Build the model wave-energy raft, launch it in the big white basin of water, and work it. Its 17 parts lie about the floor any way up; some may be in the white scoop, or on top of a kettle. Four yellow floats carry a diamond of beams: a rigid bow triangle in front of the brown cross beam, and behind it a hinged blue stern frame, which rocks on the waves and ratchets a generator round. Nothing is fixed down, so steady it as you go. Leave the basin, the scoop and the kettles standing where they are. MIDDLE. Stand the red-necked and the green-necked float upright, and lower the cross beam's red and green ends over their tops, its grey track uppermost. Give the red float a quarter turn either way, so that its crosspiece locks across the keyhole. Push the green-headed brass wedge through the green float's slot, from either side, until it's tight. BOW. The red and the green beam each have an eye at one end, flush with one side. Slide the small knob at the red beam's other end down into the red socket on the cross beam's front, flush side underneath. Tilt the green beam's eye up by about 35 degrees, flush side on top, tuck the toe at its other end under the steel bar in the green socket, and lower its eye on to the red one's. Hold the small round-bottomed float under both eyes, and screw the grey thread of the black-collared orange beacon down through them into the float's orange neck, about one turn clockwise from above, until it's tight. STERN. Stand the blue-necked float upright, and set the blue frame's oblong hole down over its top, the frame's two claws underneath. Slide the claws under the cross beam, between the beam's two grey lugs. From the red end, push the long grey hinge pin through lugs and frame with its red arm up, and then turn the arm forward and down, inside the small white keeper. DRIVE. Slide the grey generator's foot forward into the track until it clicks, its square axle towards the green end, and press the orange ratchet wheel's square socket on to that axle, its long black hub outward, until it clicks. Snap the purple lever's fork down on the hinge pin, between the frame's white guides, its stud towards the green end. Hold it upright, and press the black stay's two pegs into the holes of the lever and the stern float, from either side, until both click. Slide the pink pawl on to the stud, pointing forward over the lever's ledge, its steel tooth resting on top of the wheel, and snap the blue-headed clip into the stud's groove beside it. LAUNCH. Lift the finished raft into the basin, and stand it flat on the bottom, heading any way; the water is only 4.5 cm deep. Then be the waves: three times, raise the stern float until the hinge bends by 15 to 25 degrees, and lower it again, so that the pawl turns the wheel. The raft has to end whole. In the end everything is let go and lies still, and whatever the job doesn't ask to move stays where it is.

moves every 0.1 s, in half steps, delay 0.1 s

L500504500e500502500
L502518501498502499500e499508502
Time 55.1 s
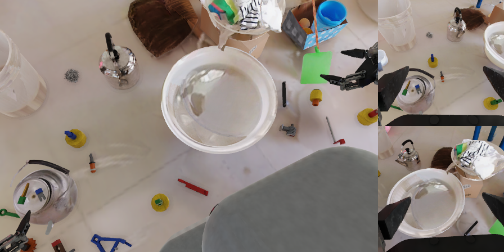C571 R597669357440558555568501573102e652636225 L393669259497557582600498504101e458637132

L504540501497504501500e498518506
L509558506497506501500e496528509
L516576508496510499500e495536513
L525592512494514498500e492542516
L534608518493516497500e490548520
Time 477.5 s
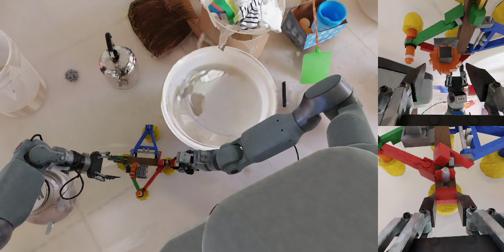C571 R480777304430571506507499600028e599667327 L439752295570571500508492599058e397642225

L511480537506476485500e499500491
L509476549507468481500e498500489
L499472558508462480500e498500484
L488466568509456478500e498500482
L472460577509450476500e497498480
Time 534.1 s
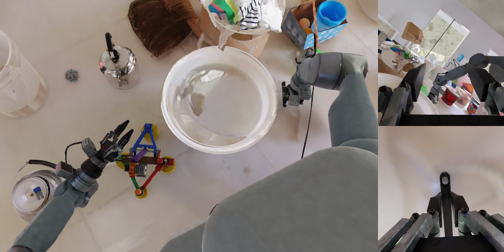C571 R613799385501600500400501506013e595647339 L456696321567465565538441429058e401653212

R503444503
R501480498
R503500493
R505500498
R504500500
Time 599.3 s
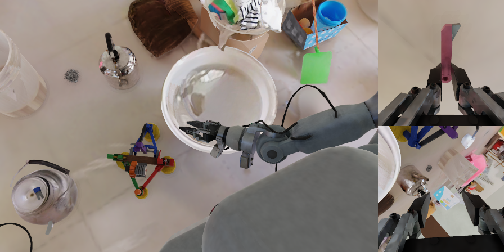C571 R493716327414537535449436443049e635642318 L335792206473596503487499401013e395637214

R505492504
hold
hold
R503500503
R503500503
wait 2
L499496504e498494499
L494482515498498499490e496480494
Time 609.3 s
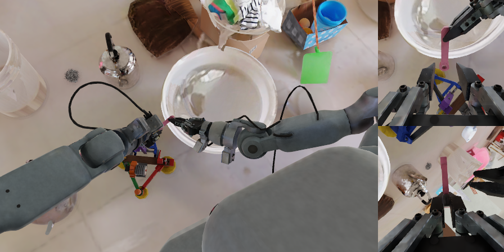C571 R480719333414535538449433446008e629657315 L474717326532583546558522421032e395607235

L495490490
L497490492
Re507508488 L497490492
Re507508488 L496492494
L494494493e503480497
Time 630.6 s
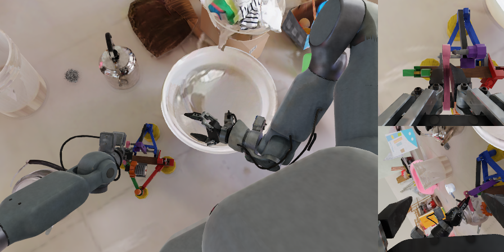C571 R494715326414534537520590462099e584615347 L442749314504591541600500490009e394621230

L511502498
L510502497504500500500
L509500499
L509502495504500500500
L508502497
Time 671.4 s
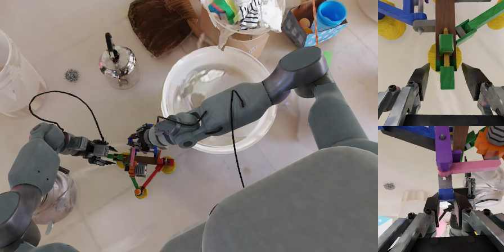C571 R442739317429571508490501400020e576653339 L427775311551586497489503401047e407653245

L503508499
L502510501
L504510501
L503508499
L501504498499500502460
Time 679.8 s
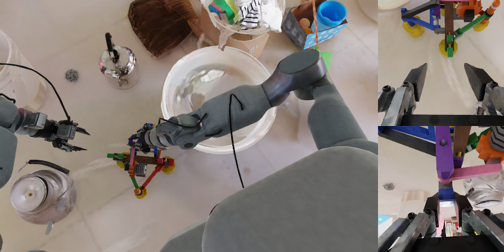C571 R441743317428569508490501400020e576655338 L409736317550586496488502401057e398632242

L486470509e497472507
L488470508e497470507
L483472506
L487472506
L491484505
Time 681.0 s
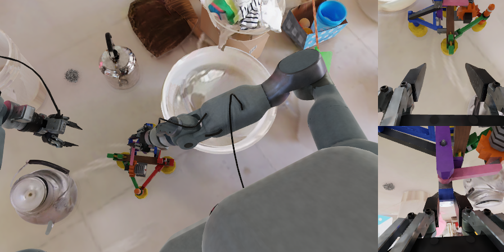C571 R441743317428569508490501400027e577655338 L406728318550586496489502401057e398627243

hold
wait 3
R520480497
R543460495
R551458485500500500506
R549468474500500500506
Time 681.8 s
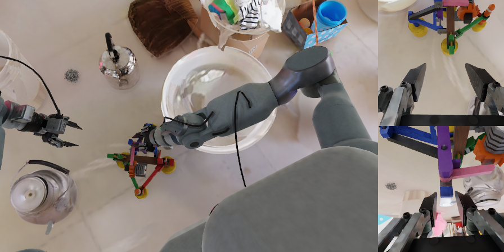C571 R447738317428569508490501401029e581653339 L406728318550586496489503401057e398627243

R545494455499498497514
R543518444500498496512
R538526442499500497508
R527534442499500497508
R518540449499500497506
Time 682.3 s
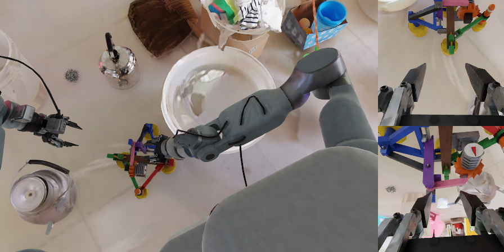C571 R456739307430571509489502401044e587654338 L406728318550586496489503401057e398627243

R511538451497498497505
R506524472
R500520483501500498505
R498522484
R498524478
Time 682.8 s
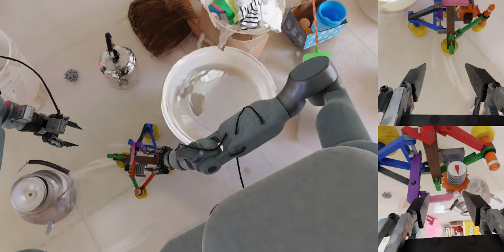C571 R458747298431572508490502401053e585659335 L406728318550586496489503401057e398627243

R500520485
R498516489
R498514489
R499512491
R498510493499500497500
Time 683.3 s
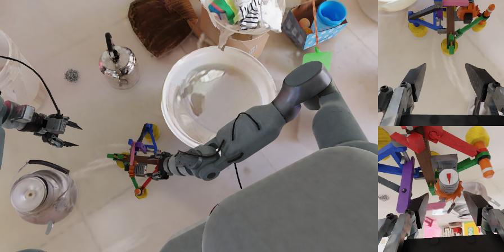C571 R458750295431572508490501401053e583662334 L406728318550586496489503401057e398627243

R498510493
R498508493
R498508495
R499504497
hold
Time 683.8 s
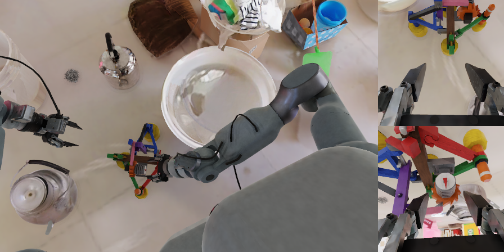C571 R458752294432573508490501401053e581664333 L406728318550586496489503401057e398627243

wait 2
R485516500500500500495
R473528504500500500495
R471530504
R476524506
R484512502
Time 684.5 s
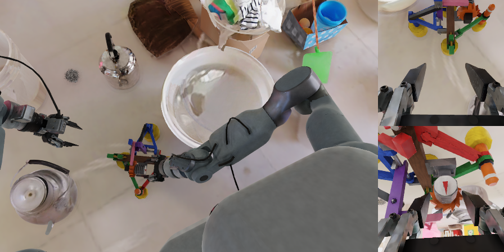C571 R453757294432573508490501400049e577666332 L406728318550586496489503401057e398627243

R487510501
R487510501
R487510501
R489508502
R489506500
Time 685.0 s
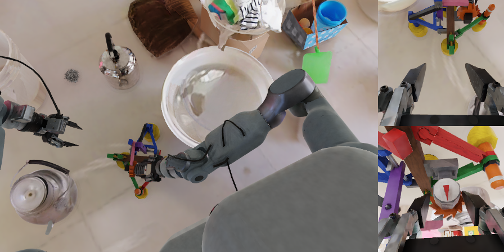C571 R450760295432573508490501401049e574667331 L406728318550586496489503401057e398627243

R489506500
R489506500
R491506501
R494504500
R496502500500498500460
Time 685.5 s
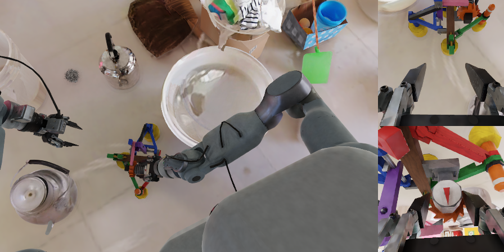C571 R449761295432573508490501401049e573668330 L406728318550586496489503401057e398627243

R496498499500498500460
R497498501502500501461
R497498501502500501465
R497498501500500500465
R497498501499500502465
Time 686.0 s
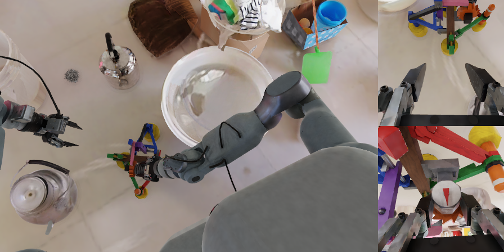C571 R449762295432573508491502400036e573668330 L406728318550586496489503401057e398627243

hold
hold
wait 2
R500480500
R500460500
R496434500
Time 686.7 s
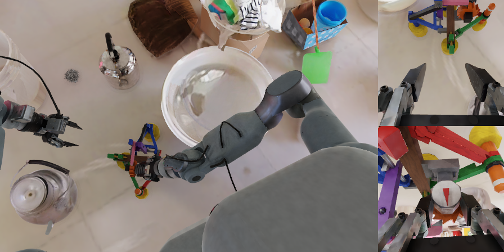C571 R449761294433574507491501400036e573667331 L406728318550586496489503401057e398627243

R489418502
R485398500
R484384502
R484378502
R482376502502498505490
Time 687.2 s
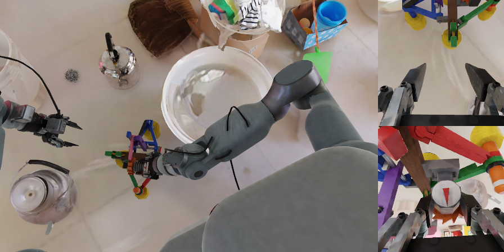C571 R451743294434575507490501400036e576661335 L406728318550586496489503401057e398627243

R485380500
R486382503502500507490
R500396517502506507490e501444526
R511410528502510505490e507442526
R527442545505516504490
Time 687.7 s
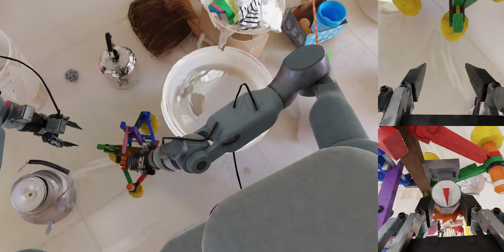C571 R452718297434574509486500401036e579652339 L406728318550586496489503401057e398627243

R537464553505520504490
R537478549503520503490
R536480546500520504490
R539482549500520504490e545482500
R543484555501522503490e548480499
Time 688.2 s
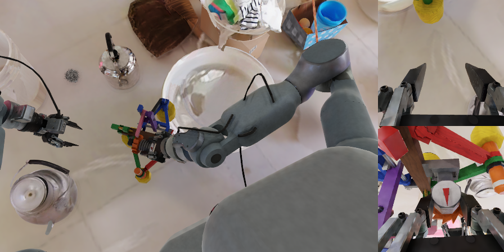C571 R463715309436574521469500405036e589648340 L406728318550586496489503401057e398627243

R544486558503522503490
R543486555502522505490
R542486557501522503490
R541484559501520503490
R543482560503522503490
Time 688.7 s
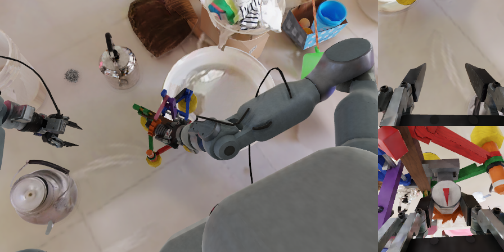C571 R476716324442574533451500413036e600645338 L406728318550586496489503401057e398627243

R543484560503522503490
R523486535503512503490
R524484537503512503490
R532484549502518505490
R545486565503522503490
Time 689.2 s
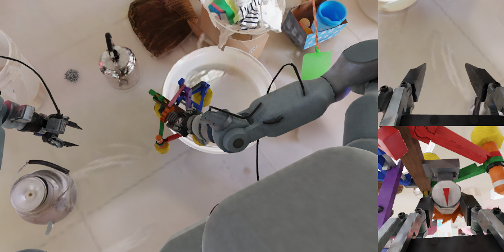C571 R485715333446574541439500421036e608643336 L406728318550586496489503401057e398627243

R526486543502514501490
R524486542502514501490e519484497
R533484552503518503490
R547484568506522502490
R530488548504516501490
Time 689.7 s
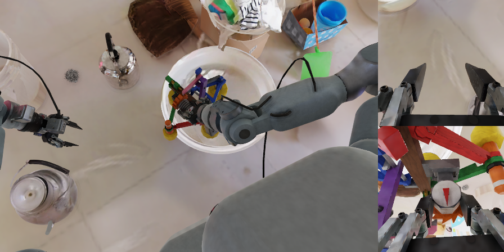C571 R497716346455574550426500433036e616640333 L406728318550586496489503401057e398627243

R527484545503514503490
R535484552503518503490
R549486566504522501490
R530486548504514501490
R529490548504514501490
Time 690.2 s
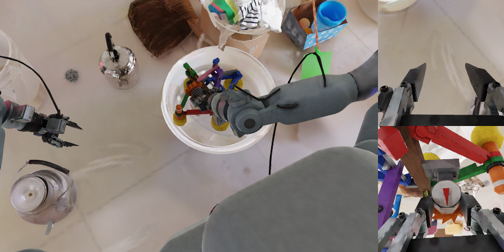C571 R506715356462574555418500443036e622637330 L406728318550586496489503401057e398627243

R535494554503518503490
R544498562504520501490
R535518552504516501490
R521536538504512501490
R513552522502506501490
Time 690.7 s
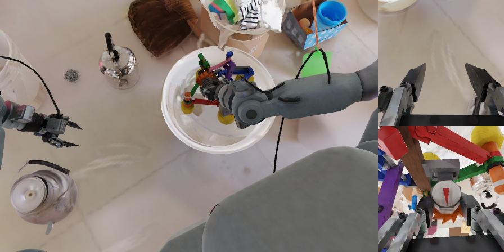C571 R515719367469574560411499455036e625637328 L406728318550586496489503401057e398627243

R505554510
R496546505
R495522507e488502508
R496514509e489500506
R494512510
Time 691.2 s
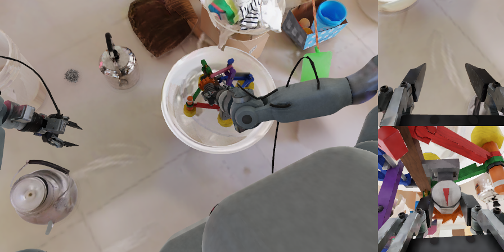C571 R516732368471574560410499457036e623641328 L406728318550586496489503401057e398627243

R493514508
R494514504
R495510507
R494504509
R494500509
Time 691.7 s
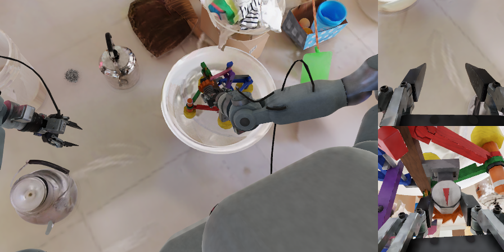C571 R517737368471574560410500457036e621642329 L406728318550586496489503401057e398627243

R493500506
R491500505
R493500508
R493498508
R493494508
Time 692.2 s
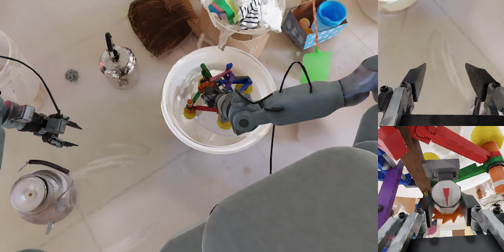C571 R516740368471574560410500457036e621643329 L406728318550586496489503401057e398627243

R493490506
R493488508
R493488508
R493488508
R493490506
R494492504
R497494503
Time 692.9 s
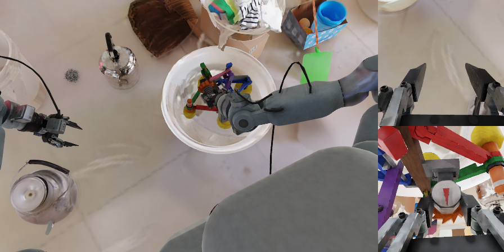C571 R516739369470573561410500456036e621643329 L406728318550586496489503401057e398627243

R497496501
hold
hold
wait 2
R500530500
R500560500
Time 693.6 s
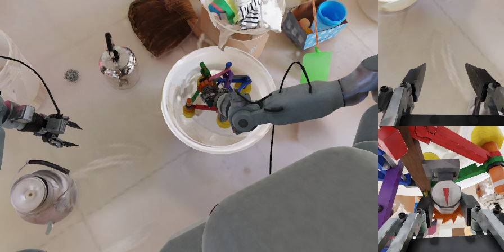C571 R515739370469572562410499457036e620645329 L406728318550586496489503401057e398627243

R506572496
R513568494
R509554499
R505540498
R506534496
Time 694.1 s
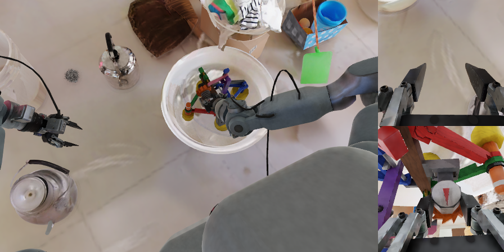C571 R515751370470573562410499456036e616649329 L406728318550586496489503401057e398627243

R506532496
R506522496
R506520496
R505522498
R506524496
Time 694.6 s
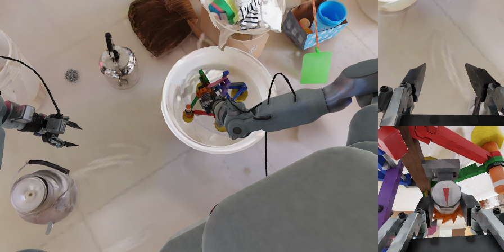C571 R515756370470573562410499457036e615651329 L406728318550586496489503401057e398627243

R506518496
R507516494
R507518494
R507520494
R507522494
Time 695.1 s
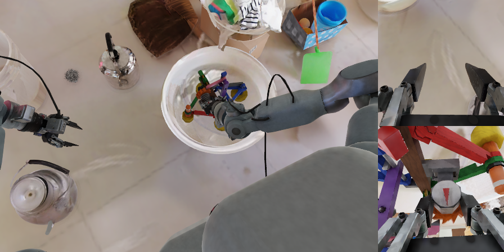C571 R515758370469572562410499456036e614653329 L406728318550586496489503401057e398627243

R507522494
R507516492
R509512493
R510512495
R510512495
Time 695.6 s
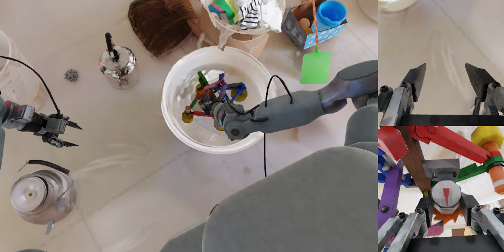C571 R514759370469572562410499456036e613653329 L406728318550586496489503401057e398627243

R509512493
R509508495
R508508497
R505506498
R505504498
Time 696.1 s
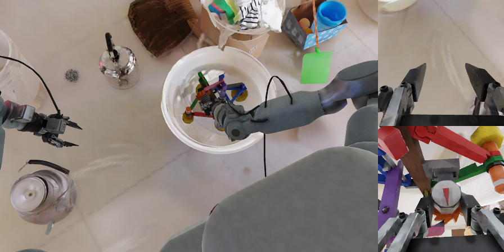C571 R515760369469573561410499456036e613653329 L406728318550586496489503401057e398627243

R504504500
R504504500
R504502500
R504502500
R503502499
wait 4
R502502501500500500514
R502502501500500500511
R502500501500500500510
hold
hold
R496500499
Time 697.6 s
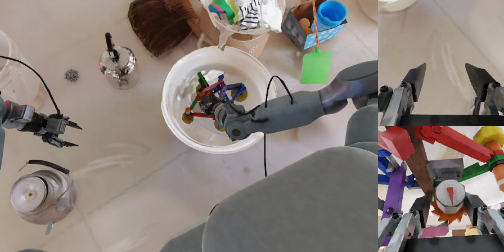C571 R516761370470573562410499457046e615652328 L406728318550586496489503401057e398627243

hold
R506476479
R517452457
R523440447
R521440446
R507462466
R494486483
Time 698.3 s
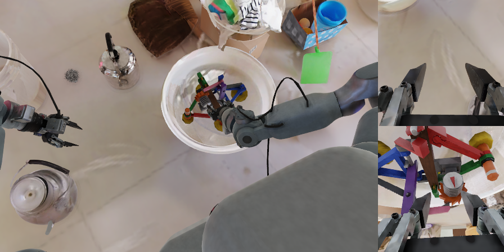C571 R521749360470573562410500457046e621648327 L406728318550586496489503401057e398627243

R495496496
R496498499
R496498499
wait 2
R504496500499494497500 L512498503502500501500
R512494503499488497500 L524496505504500501500
R519492507499488497500 L530494505506500502500
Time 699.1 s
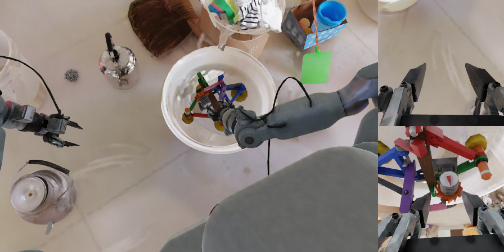C571 R521748360468573560412500453046e623646326 L408728319550587498489504401057e397627241

R520492508500488496500 L532494506506500500500
R517490507500486496500 L533494504506502500500
R513492505500488496500 L526496504e496478494
R515492506500490496500 L526494504504502501500e495476496
R516492504497488497500 L526494504505500504500
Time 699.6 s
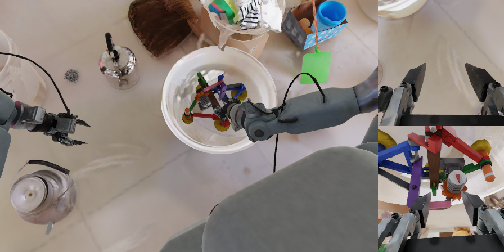C571 R525746361465575556418503443046e629639324 L415726321549587502489509401057e396624237

R519492505497486497500 L531494503
R519490507500488496500 L533494504504502500500
R519490507500488496500 L530496505506502500500
R513492505499488497500 L525496503
R516492508500488496500 L526494504506500502500
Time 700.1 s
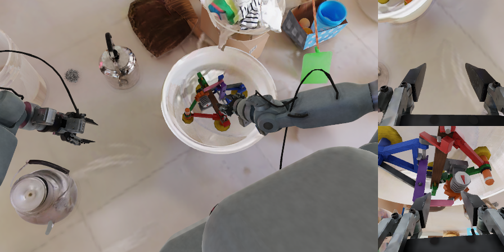C571 R529744362461577550425505434046e634634321 L422725322548587505489512401057e395621235

R517492507500488496500 L528494506506500502500
R520492510500488496500 L530492505506502502500
R520494508498488495500 L531494508506502502500
R522492511500488496500 L532492506506500500500
R518492509500490496500 L526494504
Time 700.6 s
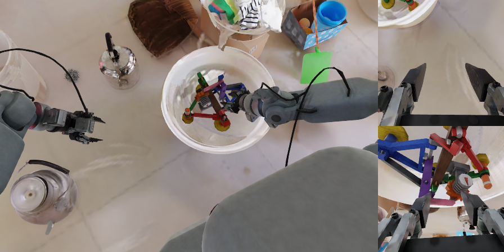C571 R533742363458579544434507426046e639629318 L429724323547588510488517402057e394621232

R519494507500490496500 L526494506504500501500
R516494508500488496500 L527494508506500502500
R522496511498488495500 L532494506506502500500
R519494512498488495500 L530494505506502502500
R521492512500488496500 L530494505506500502500
